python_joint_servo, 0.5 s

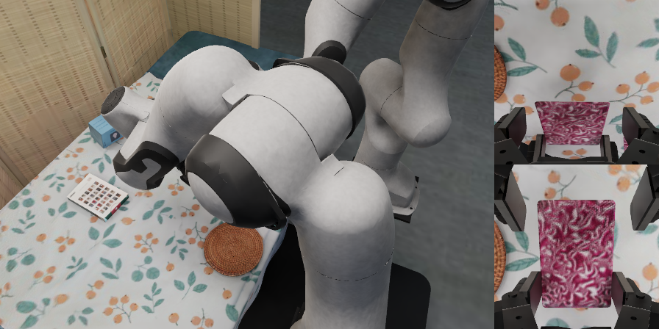R joints 46 -6 -17 -159 4 164 -62, 381 -37 123, 15 14 -98, 66 -75 0, 52. L joints 8 13 -30 -128 -20 126 -95, 424 -1 133, -33 -28 -90, 67 -75 -1, 73. Camera 69 491 926, 25 -56 -79, -92 -40 0
right.servo_j([0.797, -0.112, -0.299, -2.768, 0.070, 2.867, -1.074])
right.gripper.move(0.052)
left.servo_j([0.134, 0.236, -0.516, -2.235, -0.355, 2.194, -1.663])
left.gripper.move(0.073)

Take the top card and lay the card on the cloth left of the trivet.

right.gripper.move(0.042)
left.servo_j([0.133, 0.235, -0.515, -2.235, -0.354, 2.190, -1.661])
left.gripper.move(0.042)
